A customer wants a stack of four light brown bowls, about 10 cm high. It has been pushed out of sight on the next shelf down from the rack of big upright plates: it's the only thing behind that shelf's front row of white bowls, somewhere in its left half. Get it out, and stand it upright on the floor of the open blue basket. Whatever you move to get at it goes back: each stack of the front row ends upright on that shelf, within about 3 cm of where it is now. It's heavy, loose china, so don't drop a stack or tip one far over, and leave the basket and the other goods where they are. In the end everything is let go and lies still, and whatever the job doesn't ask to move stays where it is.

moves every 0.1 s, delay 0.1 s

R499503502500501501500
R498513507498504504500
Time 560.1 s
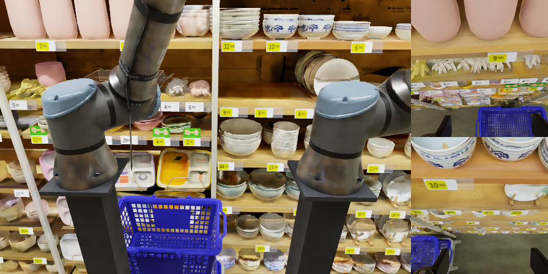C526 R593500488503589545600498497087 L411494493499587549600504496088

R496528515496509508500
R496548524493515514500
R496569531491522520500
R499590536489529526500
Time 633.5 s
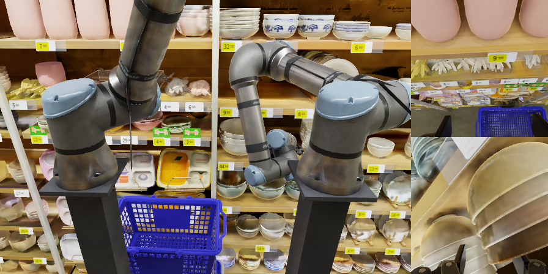C526 R601646533549545575436460566055 L411494493499587549600504496087

hold
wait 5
R500501500499500501500
R499501499498501502500
R498502498495501507500
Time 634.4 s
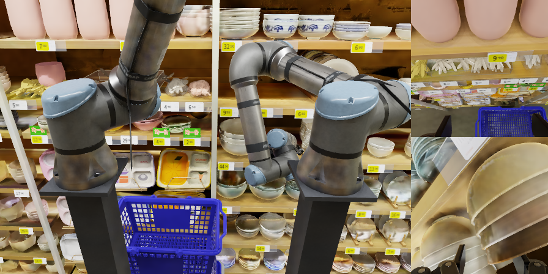C526 R601646533548546575436460566055 L411494493499587549600504496087

R496502497493502511500
R494502495490503516500
R493503494487503520500
R491503492485504523500
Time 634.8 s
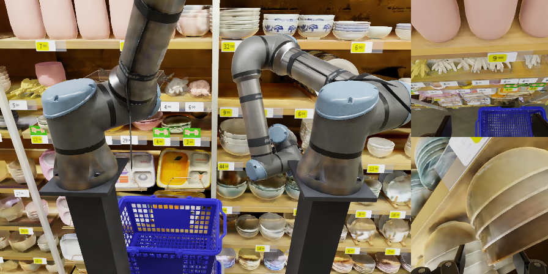C526 R600647532545553571441458569055 L411494493499587549600504496087

R491504492484504524500
R493503493487503519500
R493502493488503519500
R493502494489503518500
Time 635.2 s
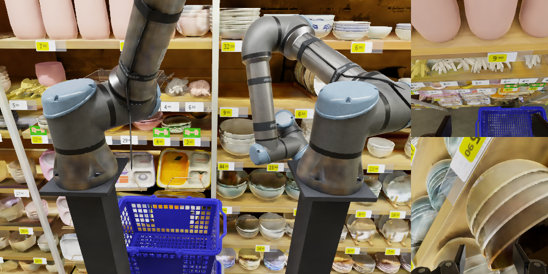C526 R598648531536569563451457575055 L411494493499587549600504496087

R493502495490503516500
R493502495490503516500
R493502496490503515500
R494502496491503515500
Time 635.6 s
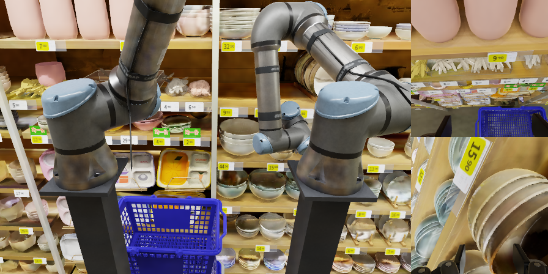C526 R596648529527578556459457580055 L411494493499587549600504496087

R494501497492503513500
R495501497493503512500
R495501498493502511500
R495501499494502510500
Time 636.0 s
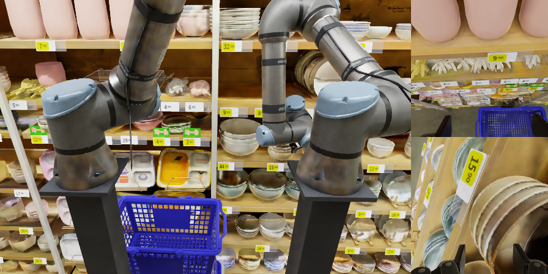C526 R595649528519585550466458584055 L411494493499587549600504496087

R495501499494502510500
R495501499494502510500
R495500500495502509500
R496500500495501509500
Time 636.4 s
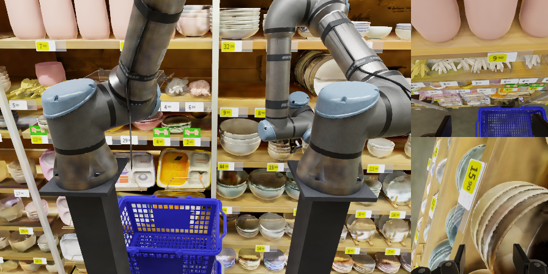C526 R594649528512588545470460587055 L411494493499587549600504496087

R496500500495501508500
R496501500495501509500
R495501500495502509500
R496501500496502507500
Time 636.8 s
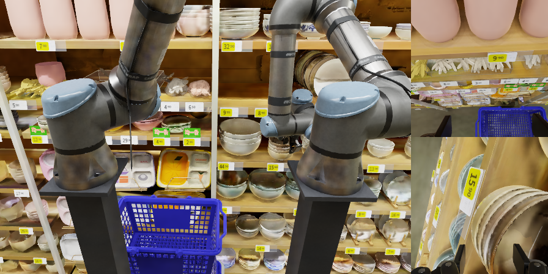C526 R593649528506591541474461589055 L411494493499587549600504496087

R496500500497501506500
R497500500497501506500
R498500500498501504500
R498500500499501503500
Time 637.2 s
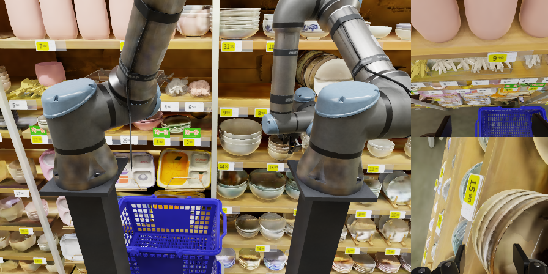C526 R592650528501592538477463590055 L411494493499587549600504496087

hold
hold
hold
hold
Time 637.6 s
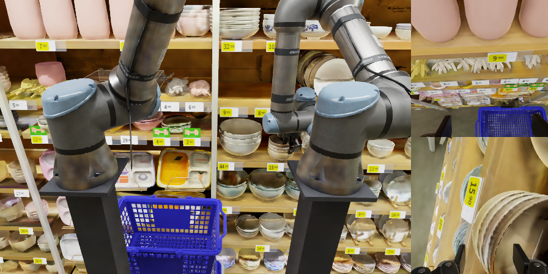C526 R591650527500593538479463590055 L411494493499587549600504496087

hold
R500499501500500500460
R500499501500500500460
R500500501500500500460
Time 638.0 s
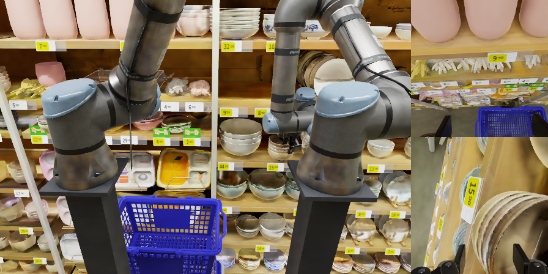C526 R591650528500593538479463590055 L411494493499587549600504496087

hold
R501500500500500500460
R501500500500499500474
R500500500500499500484
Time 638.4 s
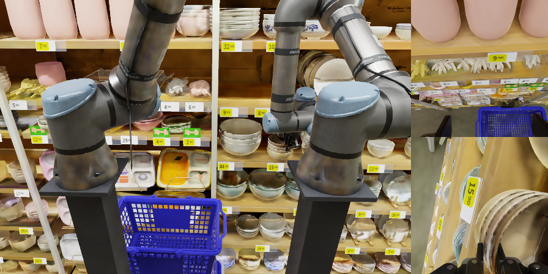C526 R591650528500593538479463590016 L411494493499587549600504496087

R500500500500499500484
R500500500500500500484
hold
hold
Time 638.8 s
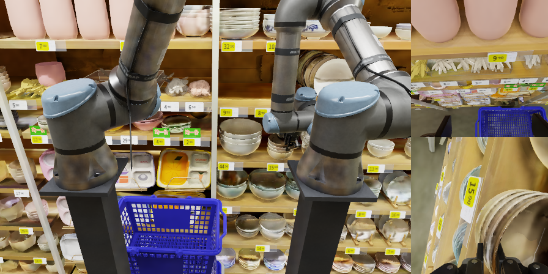C526 R592650528499593538479463590016 L411494493499587549600504496087

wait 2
R500498499
R500496498
R500490496
R500485494
R499484494
R499485494
R499489496
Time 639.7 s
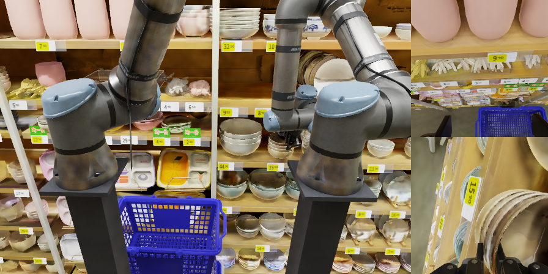C526 R592647527499593538479463591016 L411494493499587549600504496087

R499493497
R500496499
R500497499
hold
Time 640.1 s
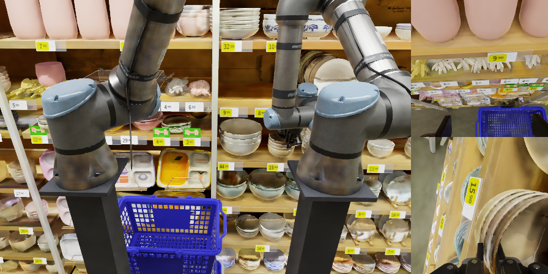C526 R591645526499593538479463591016 L411494493499587549600504496087

hold
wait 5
R491501491499499500490
R471499465499496500490
R449493430498492500490
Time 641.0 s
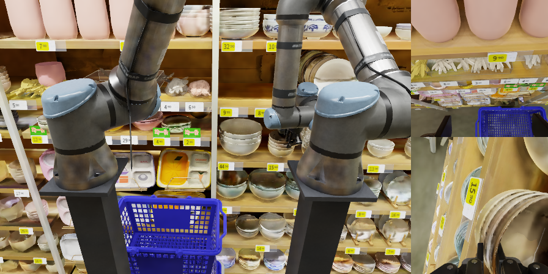C526 R591645525499593537478463590016 L411494493499587549600504496087

R434483398498488499490
R446483410498490499490
R451472400499489499490
R463464405499489499490
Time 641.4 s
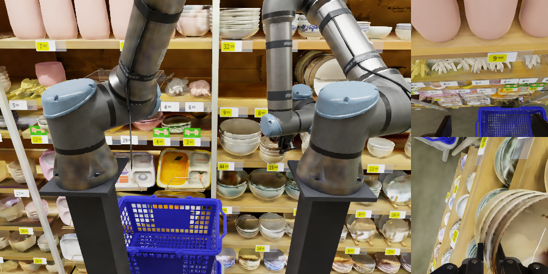C526 R577642506497593536471465589016 L411494493499587549600504496087

R473465419499490499490
R483472441499493499490
R491482464500496499490
R496490481
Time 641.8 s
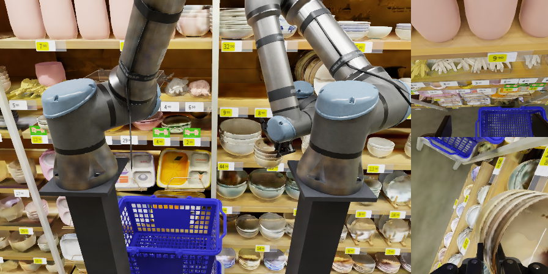C526 R569635487495594535464466587016 L411494493499587549600504496087

R498495491
R500498495
R500500497
hold
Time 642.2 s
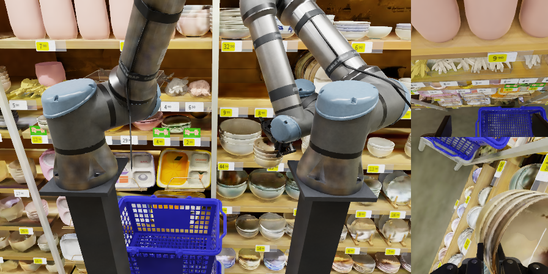C526 R568633483495593535463465586016 L411494493499587549600504496087

hold
hold
hold
hold
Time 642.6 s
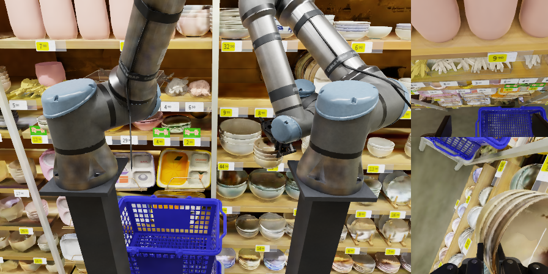C526 R568633483495594535463466586016 L411494493499587549600504496087

hold
R494505504499497500490
R475517510499490500490
R447535518498480500490
R413558523498468500490
R379580523498457499490
R397568517499463500490
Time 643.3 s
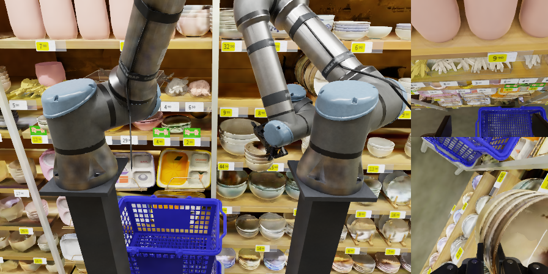C526 R557640487490594533451467581016 L411494493499587549600504496087

R378582509499456500490
R409561503499467500490
R388576494499459500490
R415558493500469500490
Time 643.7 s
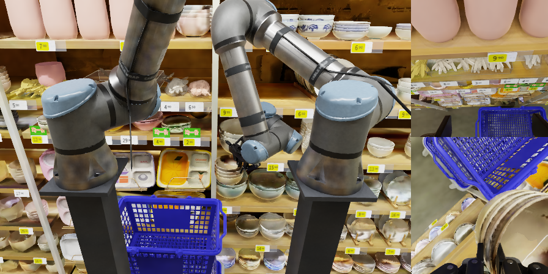C526 R531658491480594527427468560016 L411494493499587549600504496087

R393575482500461500490
R419557483500470500490
R401572471500462501490
R394580460500458501490
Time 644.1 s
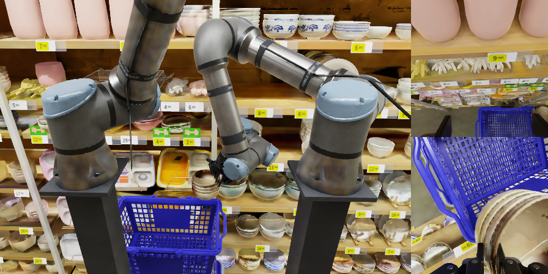C526 R508674489473594520413468537016 L411494493499587549600504496087

R414565464500465501490
R414567457500464501490
R426560457501468501490
R440549462501473501490
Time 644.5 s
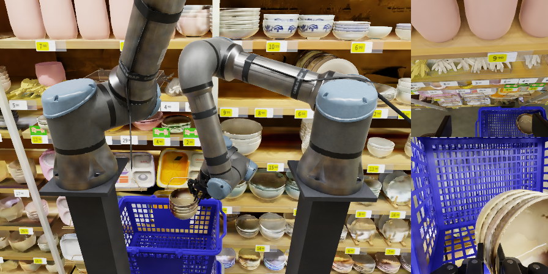C526 R485691481468594511406467509016 L411494493499587549600504496087

R458535472500481501490
R474521482500488501490
R486511490500494501490
R493506494500497500490
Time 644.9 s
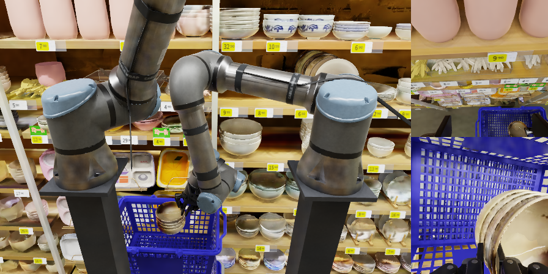C526 R474700475466594506406466492016 L411494493499587549600504496087

R497503496
R498501498
hold
hold
